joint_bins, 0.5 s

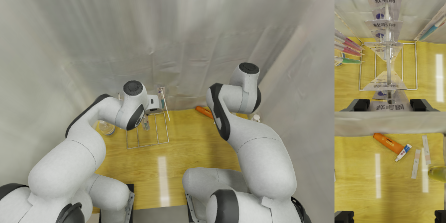R joints -7 -36 -11 -152 -8 116 31, 329 -348 347, -2 0 -100, 3 -100 0, 78. L joints -18 -31 -10 -157 -1 133 13, 341 63 311, 14 1 -99, 10 -99 0, 40. Camera -91 -42 1126, 48 -2 -88, -5 -100 -1

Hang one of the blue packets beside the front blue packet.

128 128 128 128 128 128 128 255 119 104 123 113 121 119 121 118
